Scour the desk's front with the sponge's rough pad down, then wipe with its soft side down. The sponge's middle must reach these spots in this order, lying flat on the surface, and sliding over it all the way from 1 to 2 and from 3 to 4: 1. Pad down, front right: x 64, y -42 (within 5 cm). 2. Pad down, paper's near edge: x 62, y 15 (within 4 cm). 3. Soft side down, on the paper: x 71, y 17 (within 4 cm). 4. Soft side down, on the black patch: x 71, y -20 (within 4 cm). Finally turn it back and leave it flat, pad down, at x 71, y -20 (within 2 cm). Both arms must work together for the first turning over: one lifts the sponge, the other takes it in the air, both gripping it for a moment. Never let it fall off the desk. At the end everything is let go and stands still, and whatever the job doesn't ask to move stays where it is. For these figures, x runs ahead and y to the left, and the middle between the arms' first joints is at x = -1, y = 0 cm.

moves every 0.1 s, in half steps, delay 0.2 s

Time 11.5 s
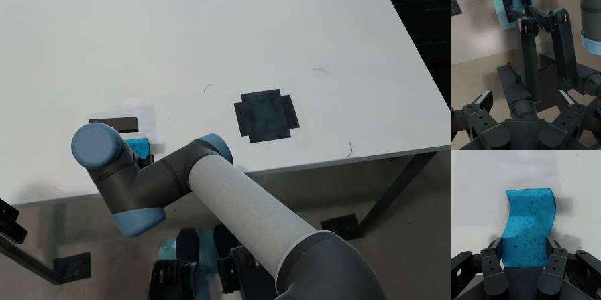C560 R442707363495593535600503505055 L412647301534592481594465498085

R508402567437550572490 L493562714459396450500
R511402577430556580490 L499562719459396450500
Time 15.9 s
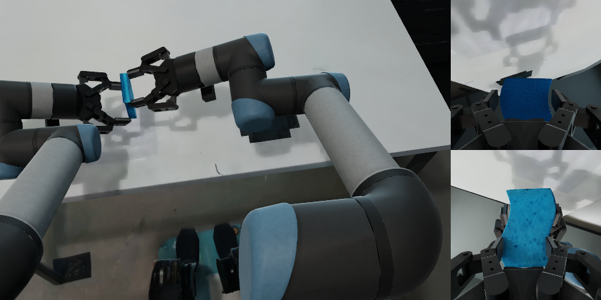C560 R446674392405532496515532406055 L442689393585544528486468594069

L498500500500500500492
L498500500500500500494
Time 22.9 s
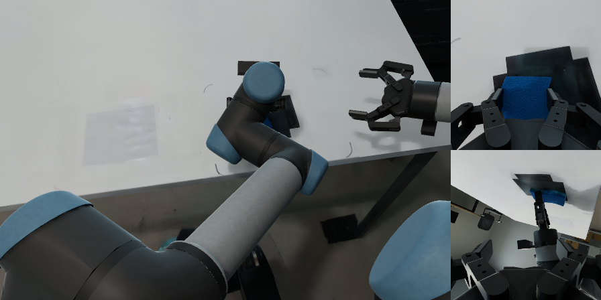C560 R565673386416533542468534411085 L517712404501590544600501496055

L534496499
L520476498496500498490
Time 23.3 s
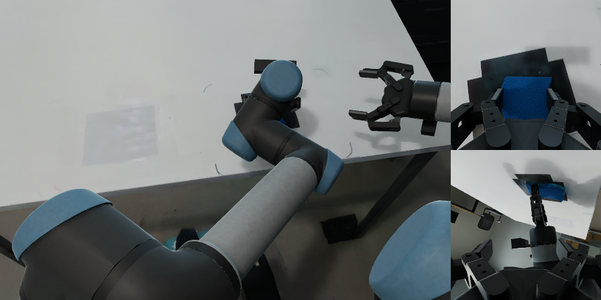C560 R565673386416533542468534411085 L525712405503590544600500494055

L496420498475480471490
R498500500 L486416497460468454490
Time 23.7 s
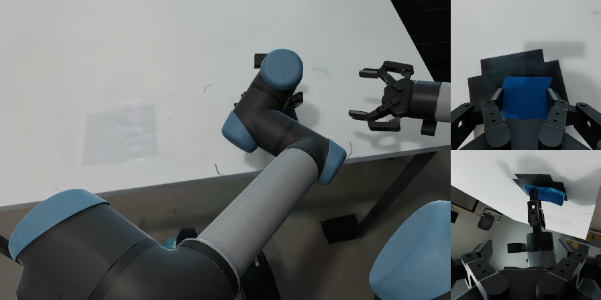C560 R565673386416533542468534411085 L525707404505592538600495497055

R469498507 L462428496431446423490
R440494514 L458434496425442420490
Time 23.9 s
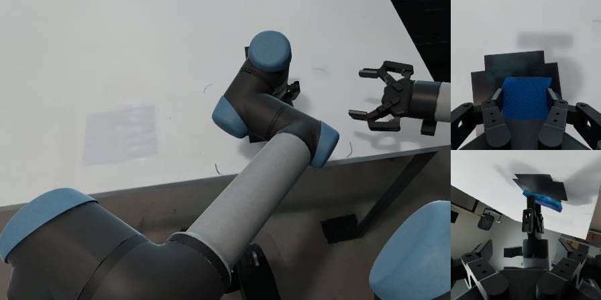C560 R565673386416533542468534411085 L524703404513595529599484506055

R418492520 L456438498424442418490
R389490527 L456442498422440418490
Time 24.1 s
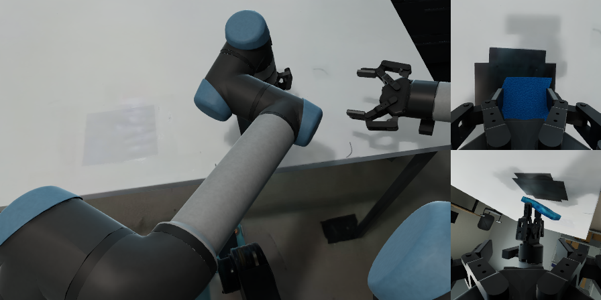C560 R564673386416533542468533411085 L523700404522595521595474516055

R368488533 L456444500422440416490
R356488536 L462448500422442418490
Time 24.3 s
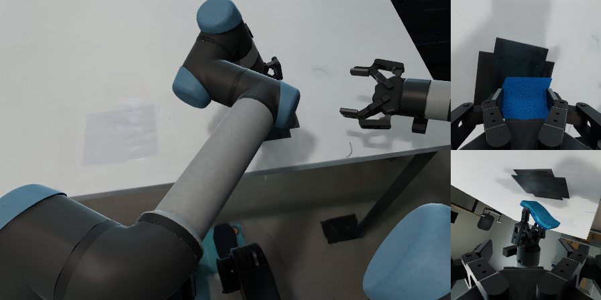C560 R559672388416533542468533411085 L520697403540592507584461536055

R352488536 L466452501422442418490
R364488531 L472460501427446423490
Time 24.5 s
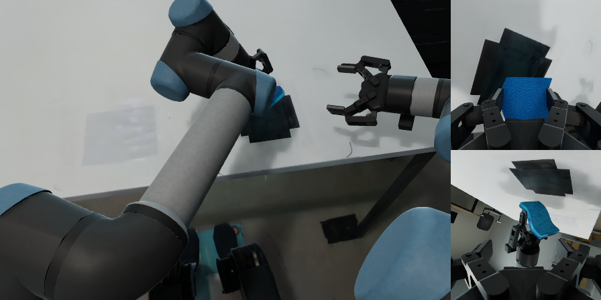C560 R552672390416533542468533411085 L517694403555584498571455553055

R381492529 L478468502433450429490
R410496521 L484478502447460443490
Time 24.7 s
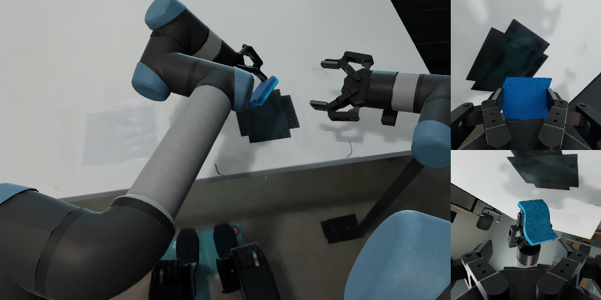C560 R543671392416534543469534411085 L515691403569573493556453569055

R434498516 L488484501460470458490
R459502508 L492490499475482471490
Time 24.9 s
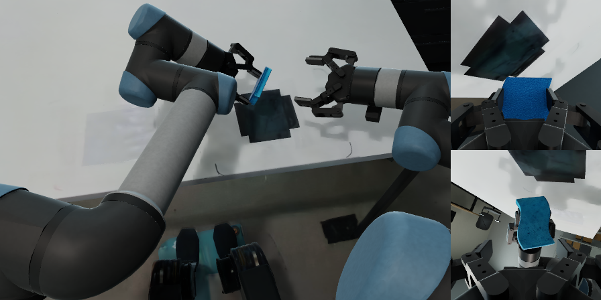C560 R536670394416533543469534411085 L514689403580560492541457580055

R476504504 L494494499483490484490
R488506503 L496498500491494491490
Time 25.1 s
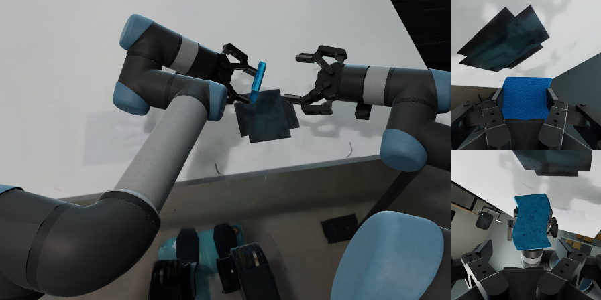C560 R531669395416533543469534411085 L514688403586551492531461587055

R494506501 L496500500496498496490
R498506502
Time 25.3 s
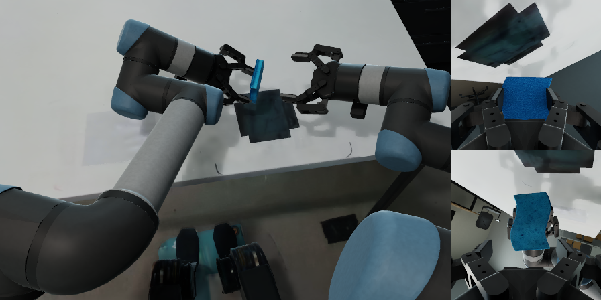C560 R529669395416533543468534411085 L513688403588547493527463589055

R500506500
R500506500
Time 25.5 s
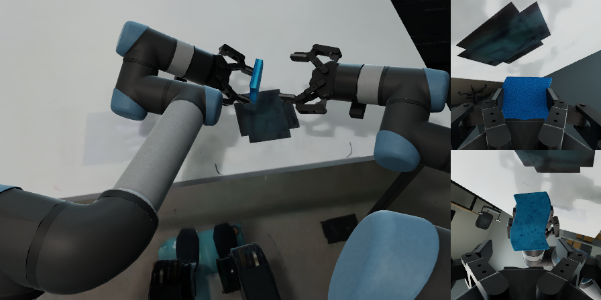C560 R529669395416533543468534411085 L513688403588546493526464589055

R500504500
hold
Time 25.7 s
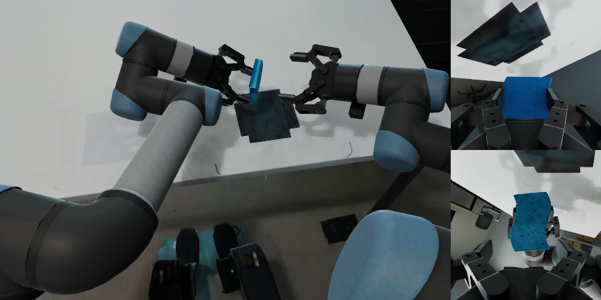C560 R529669395416533543468534411085 L513688403589546493526464590055

hold
hold
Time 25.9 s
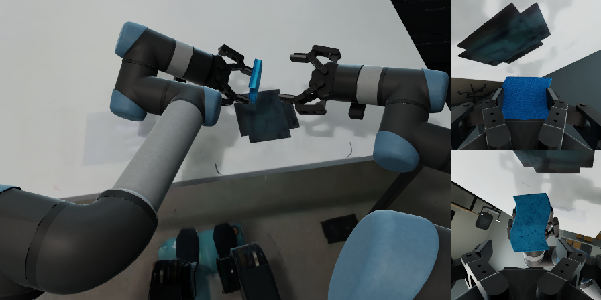C560 R529670395416533542468534411085 L513688403589546493526464590055

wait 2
R494500501
R487502505500500498500
R465506511501498494500
R444512517503496490500
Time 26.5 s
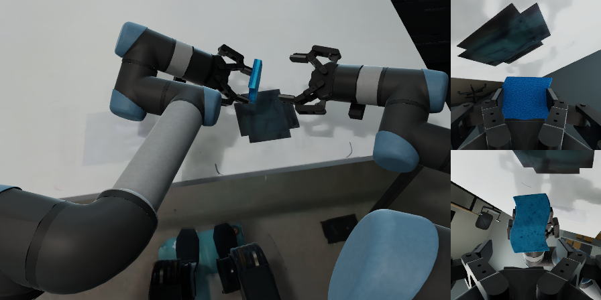C560 R529670395416533542468534411085 L513688403589546493526464590055

R432516522503496486500
R423518527503494486500
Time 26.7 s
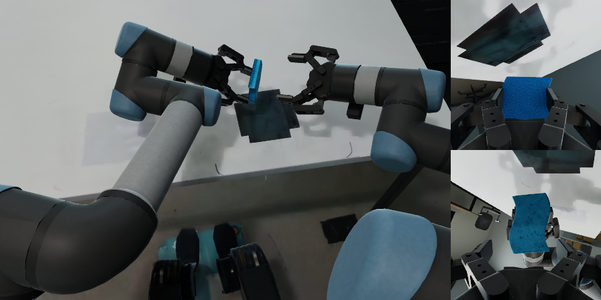C560 R527670396416534542469534411085 L513688403589546493526464590055

R435516524503496488491
R448514523503496490491
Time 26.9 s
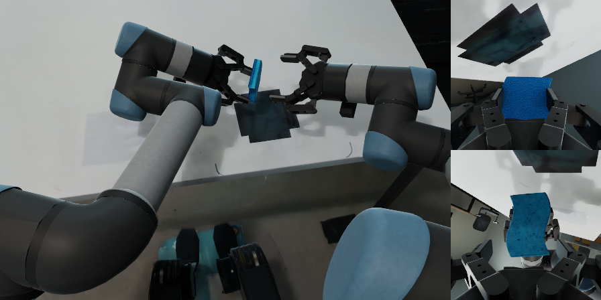C560 R523672397416536542471535411085 L513688403589546493526464590055

R464508517503498494491
R479504512
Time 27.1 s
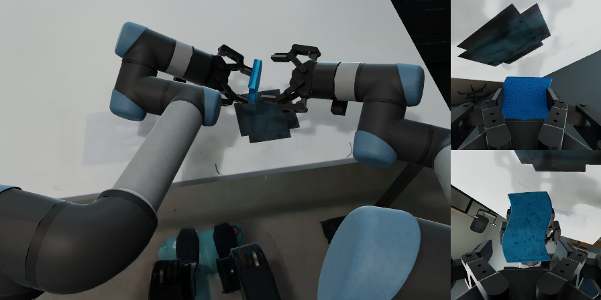C560 R519673398417538541473536411085 L513688403589546493526464590055

R489500507500500498489
R495498506500500498492
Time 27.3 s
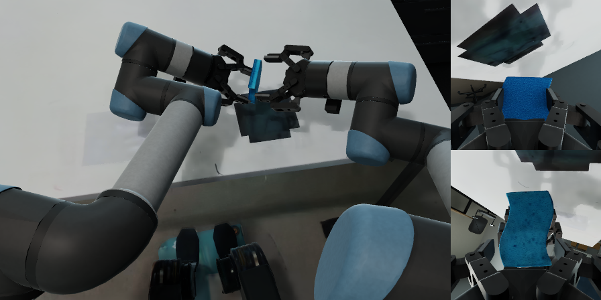C560 R516674399417539540474537411078 L513688403589546493526464590055

R500496504500500500487
R500496502500500500487
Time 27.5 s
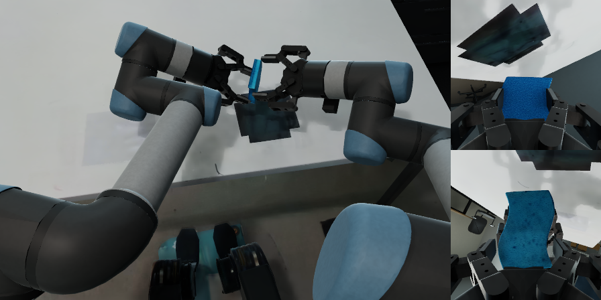C560 R516674399417539540474537411076 L513688403589546493526464590055

R502496502500500500486
R502498500500500500489
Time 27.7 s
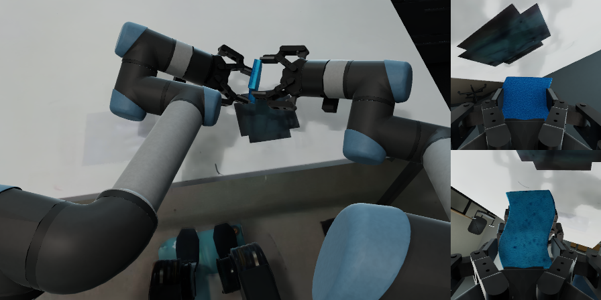C560 R515674400418540540474537411070 L513688403589546493526464590055

R502498500500500500493
R502500498500500500495
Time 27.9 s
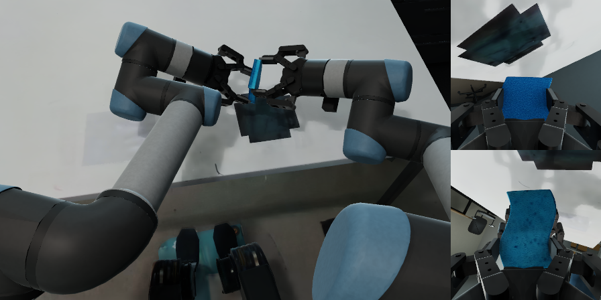C560 R515674400418540540474537411064 L513688403589546493526464590055

R502500498500500500460
R503498492502500500460
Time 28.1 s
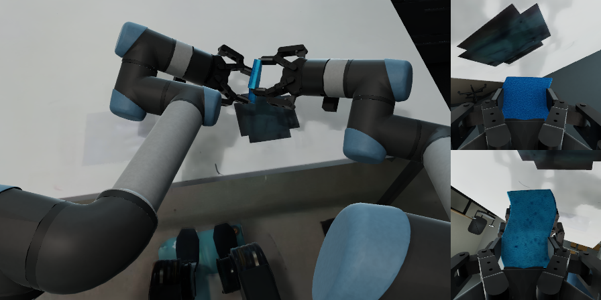C560 R515674400417540540474537411059 L513688403589546493526464590055

R503498494502500500460
R503498494502500500460
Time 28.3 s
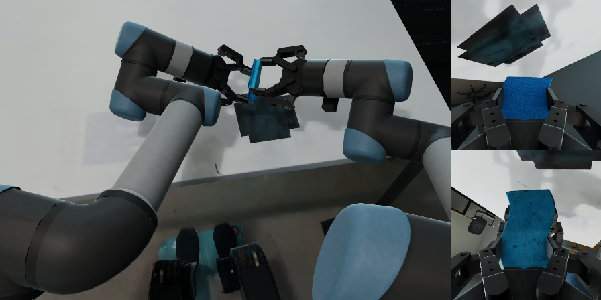C560 R515674400417540540474537411058 L513688403588546493526464590055

R502498496500500500460
R500498496500500500460
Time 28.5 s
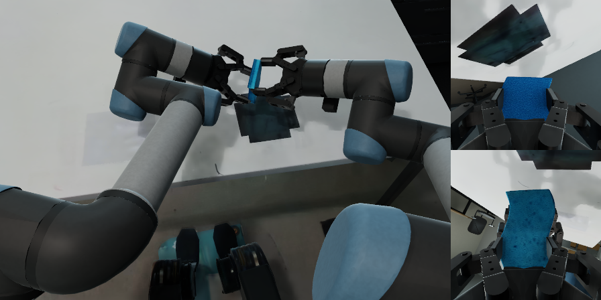C560 R515674400417539540474537411056 L513688403588546493526464589055

R500498496500500500460
hold
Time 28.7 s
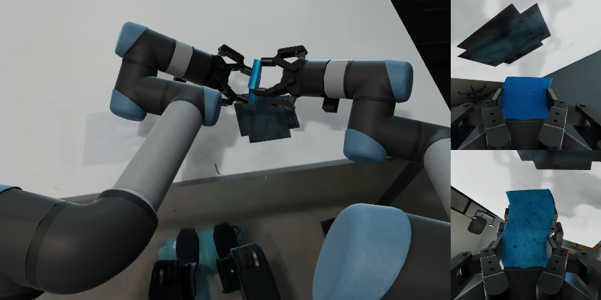C560 R516674399417539540474537411056 L513688403589546493526464589055

hold
hold
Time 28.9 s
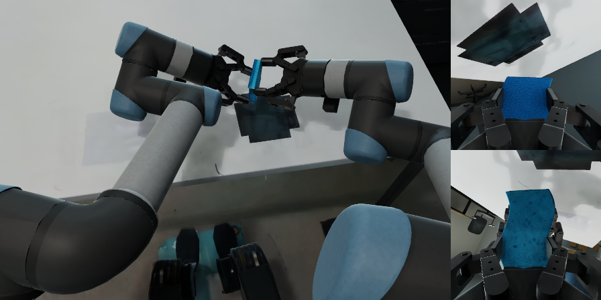C560 R516674399417539540474537411056 L513688403589546493526464589055

hold
L498500502500498500530
L498500502500498500530
L494498501500498500530
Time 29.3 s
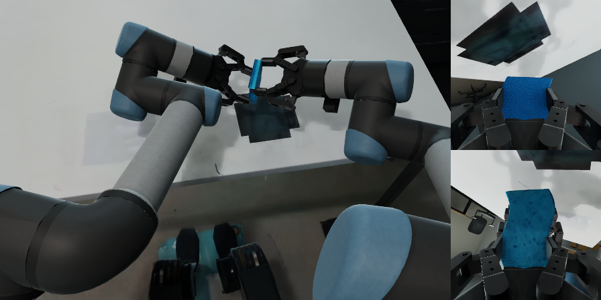C560 R516673399417539540474537411056 L513688403589546493526464589055

L492496503500500500530
L470486503500500500530
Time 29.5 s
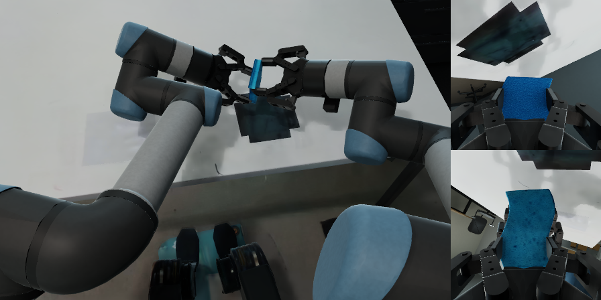C560 R516673399417539540474537411056 L513687403589546493526464590055

R498502498500498498490 L449476505500500500515
R500506496505492488490 L415456508
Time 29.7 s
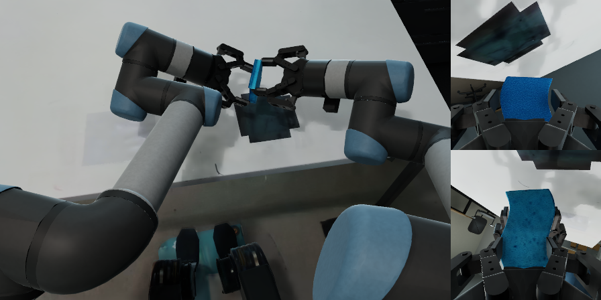C560 R516673399417539540474537411056 L513687403589546493526464590077

R502512496508486479490 L386438511
R507522493518472460490 L362422513
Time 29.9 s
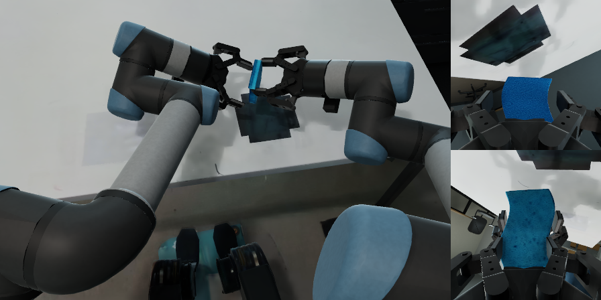C560 R516674399417540540474537411056 L511687403589546492526464590084

R509532491526460442490 L346414513
R513546487531448425490 L344412513
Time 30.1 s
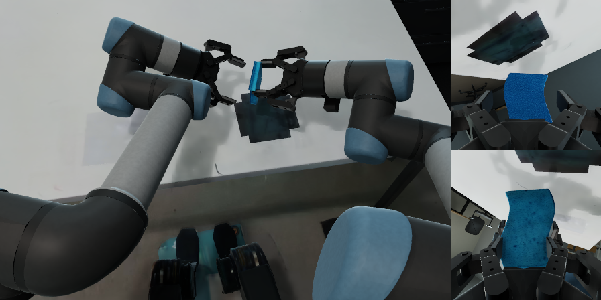C560 R516675399418542539478539411055 L505684403589546492526464590085

R518556484537438413490 L348414511
R522566480539432405490 L370426510
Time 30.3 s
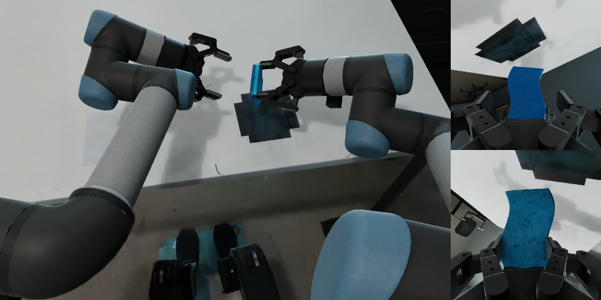C560 R516677398420549535489545411055 L496680404589546492526465590085

R526572478542428402490 L393436508
R528576479542426398490 L423452505
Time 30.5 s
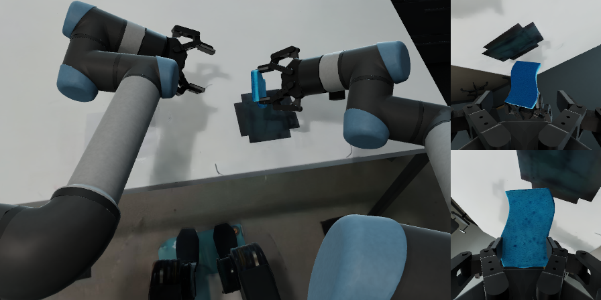C560 R517679398424557531502550413055 L489676405589546492526465590085

R530576479544424398490 L445464503
R530576481544426396490 L466476501
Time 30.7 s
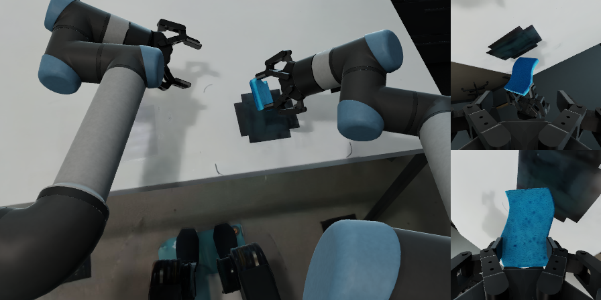C560 R518685396435572525530555422055 L481672406589545492526464590085

R530572483544426396490 L480482500
R529570487544426398490 L488486501
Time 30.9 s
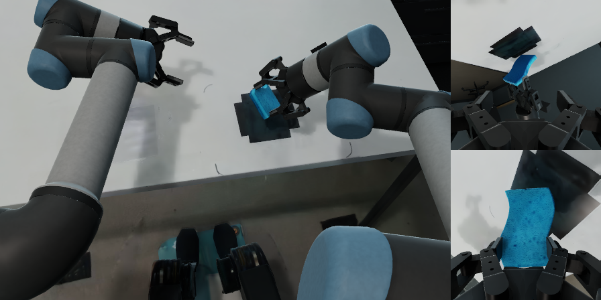C560 R520690394448582523553552433056 L477670406589545492526464590085

R527568489542428398490 L492488501
R523566490539434407490 L494490501
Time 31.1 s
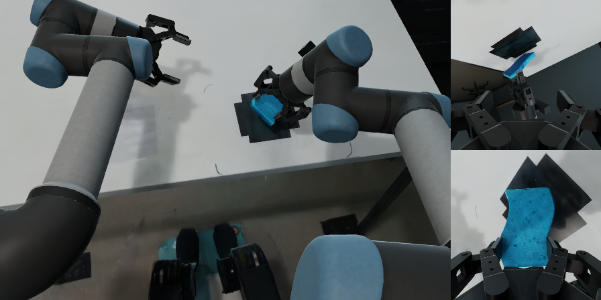C560 R522695393463590524573544448056 L476669406589545492526464590085

R519566492536440415490 L494490501
R513562495528454434490 L494492499
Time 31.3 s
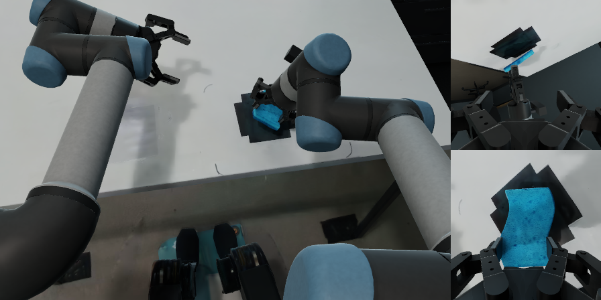C560 R524699392479594528588531464056 L476669406589545492526464590085

R508560497521466452490 L496494500
R504552498513480469490 L498496500
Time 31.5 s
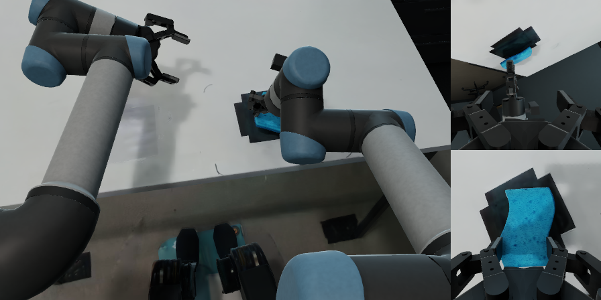C560 R525703392492594534596516478056 L476669406589545493526464590085

R502544500506488482490
R502534500503494490490
